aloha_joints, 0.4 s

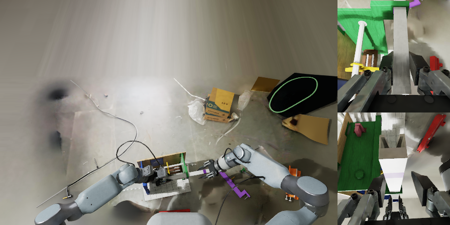R joints 10 36 -79 83 -141 -11 51, 395 -134 246, -16 69 -71, -98 -21 1, 40. L joints 32 -36 33 -105 -29 25 33, 372 24 251, 13 -69 -71, -98 -20 2, 21. Camera 41 14 1564, 50 2 -87, 1 -100 -2
[0.563, -0.630, 0.575, -1.832, -0.512, 0.439, 0.571, 0.21, 0.167, 0.630, -1.380, 1.448, -2.468, -0.191, 0.893, 0.40]

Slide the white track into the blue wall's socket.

[0.563, -0.630, 0.575, -1.832, -0.511, 0.439, 0.570, 0.00, 0.170, 0.627, -1.378, 1.444, -2.468, -0.191, 0.886, 0.40]
